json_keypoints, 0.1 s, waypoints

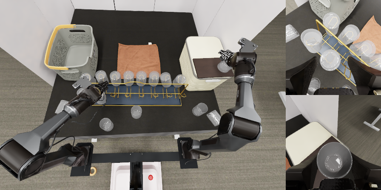R 414 -515 324, 54 -46 -70, -69 -73 -6, 67. L 313 213 201, 49 19 -85, 60 -78 17, 76. Camera 0 0 850, 40 -6 -92, -5 -100 4
{"right": {"points": [349.0, -460.3, 408.1, 444.1, -483.7, 326.2, 384.3, -546.9, 321.1]}, "left": {"points": [254.7, 190.4, 303.6, 342.4, 175.6, 209.6, 284.3, 250.6, 193.0]}}

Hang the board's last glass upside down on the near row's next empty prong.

{"right": {"points": [338.5, -427.6, 430.7, 432.5, -446.9, 348.9, 380.0, -502.8, 338.4]}, "left": {"points": [250.2, 193.0, 325.3, 342.7, 162.9, 233.4, 271.8, 254.4, 208.3]}}
